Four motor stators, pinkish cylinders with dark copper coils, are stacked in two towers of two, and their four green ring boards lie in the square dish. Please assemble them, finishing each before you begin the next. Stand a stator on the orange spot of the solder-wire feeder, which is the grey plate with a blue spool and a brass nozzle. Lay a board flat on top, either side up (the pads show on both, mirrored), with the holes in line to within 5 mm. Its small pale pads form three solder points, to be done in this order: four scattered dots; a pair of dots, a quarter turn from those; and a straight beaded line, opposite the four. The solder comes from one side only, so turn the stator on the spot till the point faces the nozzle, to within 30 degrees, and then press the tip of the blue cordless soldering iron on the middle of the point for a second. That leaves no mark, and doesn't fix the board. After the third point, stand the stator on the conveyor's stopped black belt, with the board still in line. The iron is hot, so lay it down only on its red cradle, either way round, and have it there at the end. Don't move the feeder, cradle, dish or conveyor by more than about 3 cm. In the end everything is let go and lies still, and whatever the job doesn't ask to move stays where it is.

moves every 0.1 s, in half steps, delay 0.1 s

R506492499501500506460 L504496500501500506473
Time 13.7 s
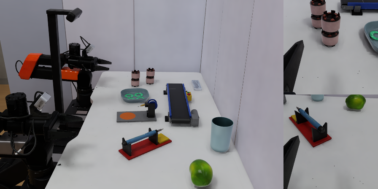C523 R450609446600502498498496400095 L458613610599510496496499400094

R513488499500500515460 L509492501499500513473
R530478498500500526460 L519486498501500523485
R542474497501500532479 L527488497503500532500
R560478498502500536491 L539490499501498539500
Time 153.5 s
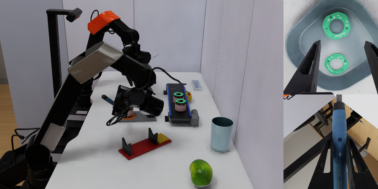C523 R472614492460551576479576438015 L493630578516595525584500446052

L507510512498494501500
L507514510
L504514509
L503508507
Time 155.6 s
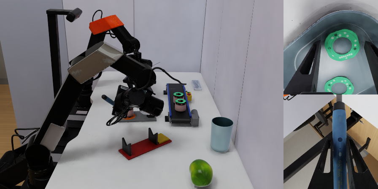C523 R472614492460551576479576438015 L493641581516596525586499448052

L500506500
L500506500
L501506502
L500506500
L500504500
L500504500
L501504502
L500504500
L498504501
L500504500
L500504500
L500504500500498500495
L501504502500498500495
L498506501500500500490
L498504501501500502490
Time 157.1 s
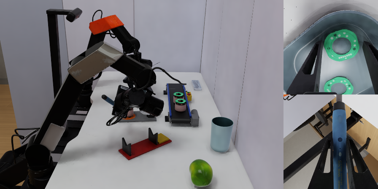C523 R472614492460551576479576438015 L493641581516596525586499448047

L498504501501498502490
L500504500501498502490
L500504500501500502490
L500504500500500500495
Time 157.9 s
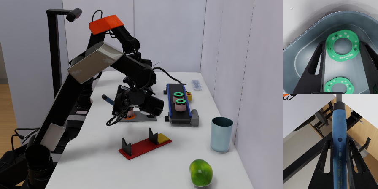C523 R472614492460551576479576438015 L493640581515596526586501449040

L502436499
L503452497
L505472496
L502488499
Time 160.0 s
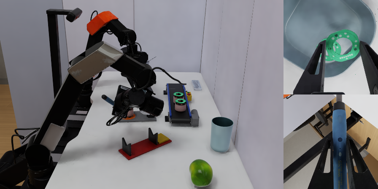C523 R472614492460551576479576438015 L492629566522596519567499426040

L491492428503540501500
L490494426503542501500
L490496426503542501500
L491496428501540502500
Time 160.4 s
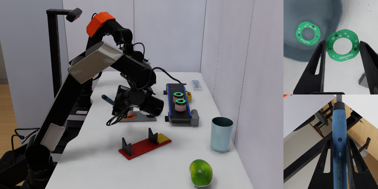C523 R472614492460551576479576438015 L491625551528595511541499409040

L491496428501540502500
L490496426501540502500
L488496425501542502500
L488498427503540501500
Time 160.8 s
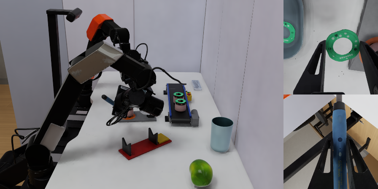C523 R472614492460551576479576438015 L490622538530595503515499401040

L491504454503524501500
L491508458501522502500
L492508460501524502500
L491506458500522500500
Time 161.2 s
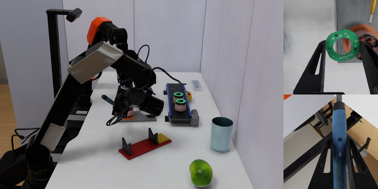C523 R472614492460551576479576438015 L489622530530595498498499400040

L493508475503512501500
L492512482503510503500
L492514482503510501500
L490514481501510502500
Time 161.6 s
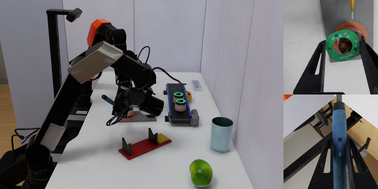C523 R472614492460551576479576438015 L488622526530595497491500400040

L490512482501510502500
L495510487501506502500
L495512489
L492516491
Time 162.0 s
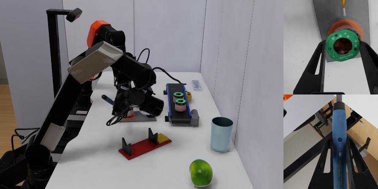C523 R472614492460551576479576438015 L487623524530595496487500401040

L490518491
L491514495
L495506498
L497504499
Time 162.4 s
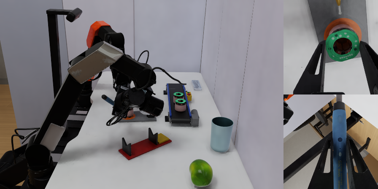C523 R472614492460551576479576438015 L486625522529595495486499401040

L497504499
L497504499
L499504498
hold
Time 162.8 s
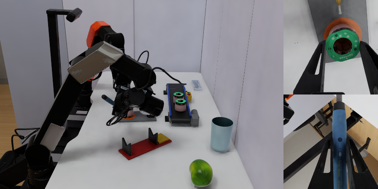C523 R472614492460551576479576438015 L486625522529595496486500401040

L495506498
L491510495
L492508497
L497508497
L497510499
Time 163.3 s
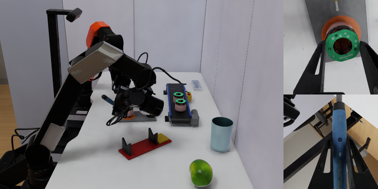C523 R472614492460551576479576438015 L485627522529596496486500401040

L498510501
L500506500
L500500500499502498531
L500500500499502498531
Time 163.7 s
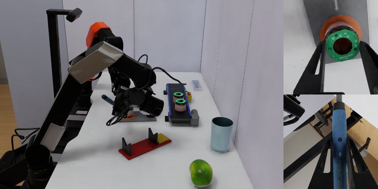C523 R472614492460551576479576438015 L484629521529596496486500401045

L501498502500500500520
hold
hold
hold
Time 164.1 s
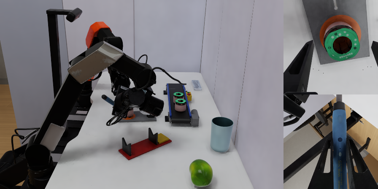C523 R472614492460551576479576438015 L484629521529596495486499401070

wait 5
L500502500501506497500
L500504500499512494500
L500506500498520490500
L499502503497526488500
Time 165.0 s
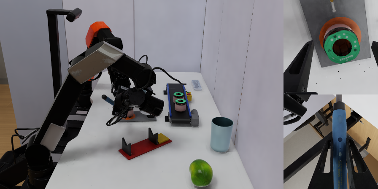C523 R472614492460551576479576438015 L485630521532595493478500402070

L498500501494530485500
L498498501493532483500
L497498503491534484500
L496498502488534483500
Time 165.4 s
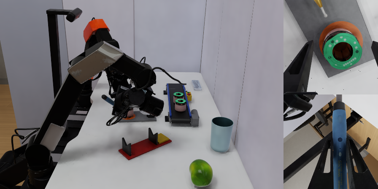C523 R472614492460551576479576438015 L485632520538591483459501409070

L497498503489534485500
L497500503489534485500
L499500503486532487500
L501502506486532488500
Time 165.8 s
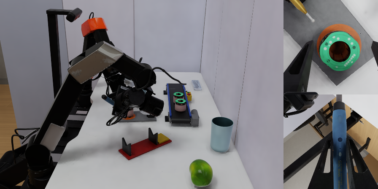C523 R472614492460551576479576438015 L484633519541585467436501423070

L503502507486532488500
L502502506486532488500
L502504506485532491500
L502506506485532491500
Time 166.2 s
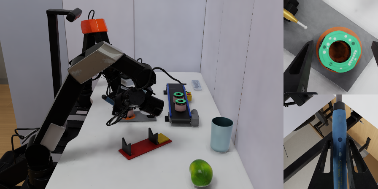C523 R472614492460551576479576438015 L484634519537578450419500441070

L506506508485532491500
L503508507485532491500
L505508507484530494500
L505510507485530495500
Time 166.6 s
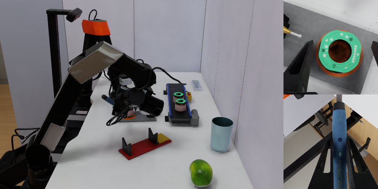C523 R472614492460551576479576438015 L483634518526570433407500463070

R510500518 L505512507485530495500
R519500533 L505518507486530497500
R527500549 L505518507489524500500
R528504551 L508516508494516501500
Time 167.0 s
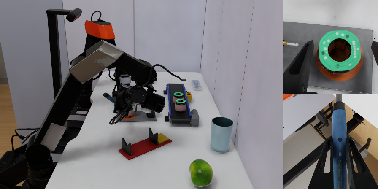C523 R475613497460551576478576438015 L483635518510559420401501488070

R524504546 L505512507496512500500
R520504537 L503510503496508500500
R515506531 L503506503498504501488
R508508525 L503506503501500502487
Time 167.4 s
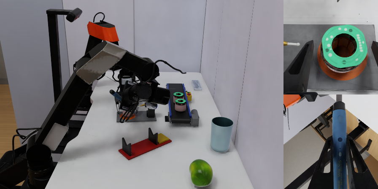C523 R479614504460551576479576438015 L483636519505557418400501494065

R504508520 L501504502500500500492
R503506518
R503506516
R503508516
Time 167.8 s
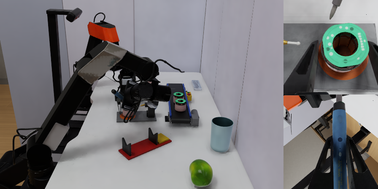C523 R480615508460551576480576438015 L483636519505557418400501494058

R503508516
R503506512
R501504506 L500500500500500500478
L500498500500500500478
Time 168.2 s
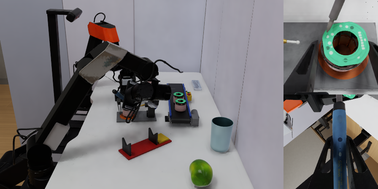C523 R480616510460551576480576438015 L483636519505557418400500494048

L500500500500500500488
L500498500500500500493
L500500500500500500493
L500498500500500500493
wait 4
R496504502
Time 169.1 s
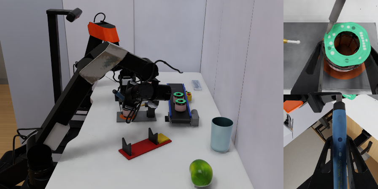C523 R480616510460551576480576439015 L483636519505557418400501494043

R494510502
R491512504
R494508502
R496508500
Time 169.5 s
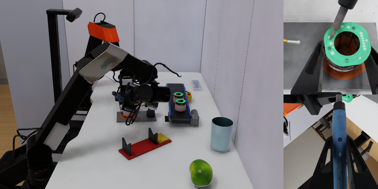C523 R479618511460550577479576439015 L483636519505557418400500494043

R497510499
R499510498
R499508498
R499508498
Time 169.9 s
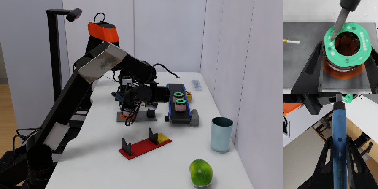C523 R479618511460550577479577440015 L483636519505557418400500494043

R499508498
R499508498
R499508498
R499506498
R499506498
R499506498
R499506498
R499506498
R499504498
R499504498
R500504500
R500504500
R499504498
R499504498
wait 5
R504500500501500497490
R508496503500500496490
R510490504501500493490
R512486503502502490490
R512478503506502489490
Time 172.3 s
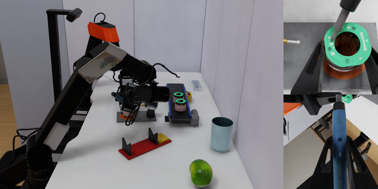C523 R479619511460551576481577439015 L483636519505557418400500494043

R512470502507502486490
R501464487506502489490 L502496499
R493460473507502491490 L502492499
R484458457508502494490 L500490500
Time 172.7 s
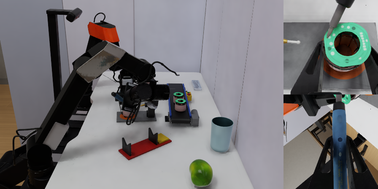C523 R479618509462554576484576438015 L483636519505558418400500494043

R478462448508502494490 L500484500
R488468466507504497490 L500478500
R498472490507504497490 L503472497
R502476504508502494490 L507470495497492497490
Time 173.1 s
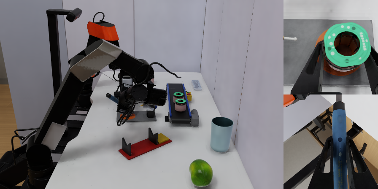C523 R476616501463554575483576437015 L482636520503560420400498494043

R502476506510500493490 L508468494496484495490
R502476506510502493490 L505474496496474495490
R504476505508502494490 L499480494496468495490
R504480505507502495490 L495484493496464495490
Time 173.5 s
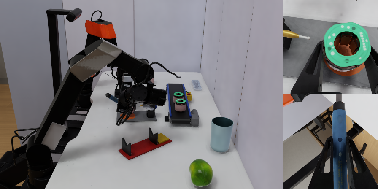C523 R476615501463553577484578439015 L485633520519560422403499475043

R502490504 L495486493496464495490
R501494502 L494486492496466495490
L496484491496466495490
L494484492496466495490
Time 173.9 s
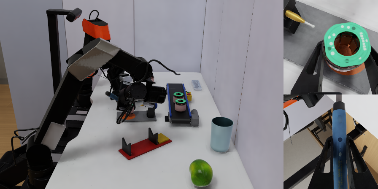C523 R476613501464552578485579440015 L485634521538561430412500452043

L493486490496466495490
L493486490496464495490
L493488490497464497490
L495490487497466497490
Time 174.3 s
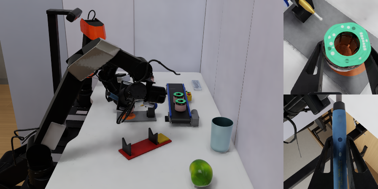C523 R476613502464552578485579441015 L486633522557560444429501430043

L495490487497466497490
L495492489497464499490
L495492489497464499490
L497492488497464497490
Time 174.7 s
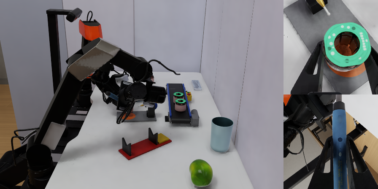C523 R476613502464552578485579441015 L486633522572560464454501411043

L497494488497464497490
L497496488499464498490
L497496488499464498490
L497500488499472498490
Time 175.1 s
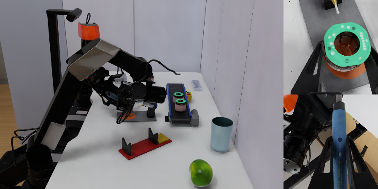C523 R476613502464552578485579441015 L486632523579559484480500402043

L498504490501482497490
L499510492501490497490
L499514492
R507506512498498505490 L499512494
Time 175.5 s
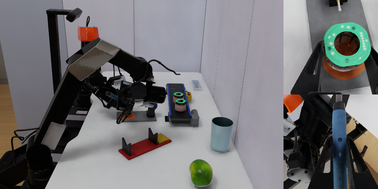C523 R476613502464552578485579441015 L486634522580559492488502401043

R511510521498498510490 L500506496
R513512525498498510490 L501502497
R510510519497498508490 L501500497
R508506514
